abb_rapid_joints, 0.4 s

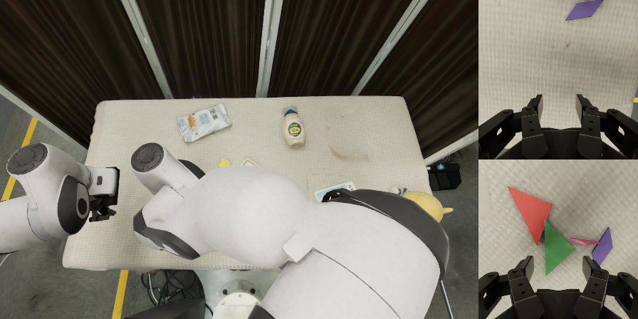R joints 36 28 11 -120 -9 147 144, 396 175 60, -1 0 -100, -70 72 1, 61. L joints 10 -5 9 -158 1 154 55, 372 367 110, 0 0 -100, -99 -12 0, 42. Camera 183 -17 866, 40 2 -92, 1 -100 -1
T_ROB_R: MoveAbsJ [35.6,27.8,11.1,-120.1,-9.2,146.9,144.1], vmax, fine, tool0;
T_ROB_R: g_MoveTo 61.3;
T_ROB_L: MoveAbsJ [9.5,-4.5,8.6,-158.2,1.4,153.8,54.9], vmax, fine, tool0;
T_ROB_L: g_MoveTo 42.2;

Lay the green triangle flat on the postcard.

T_ROB_R: MoveAbsJ [36.4,29.4,10.8,-118.9,-9.4,147.4,144.8], vmax, fine, tool0;
T_ROB_R: g_MoveTo 61.2;
T_ROB_L: MoveAbsJ [10.9,-4.7,10.0,-158.1,2.2,153.4,57.0], vmax, fine, tool0;
T_ROB_L: g_MoveTo 41.9;
